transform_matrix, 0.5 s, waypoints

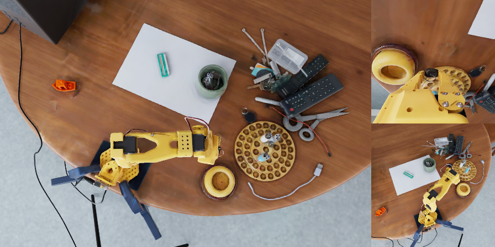R 124 -211 78, 15 -26 -95, 96 26 8, 21. Camera -10 -197 880, 19 10 -98, 45 -89 0
matrix: -0.227 0.962 0.150 0.124 0.930 0.260 -0.259 -0.211 -0.289 0.081 -0.954 0.078; gripper: 0.021

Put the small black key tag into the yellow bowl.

matrix: -0.046 0.996 0.076 0.080 0.974 0.062 -0.219 -0.246 -0.223 0.064 -0.973 0.077; gripper: 0.000
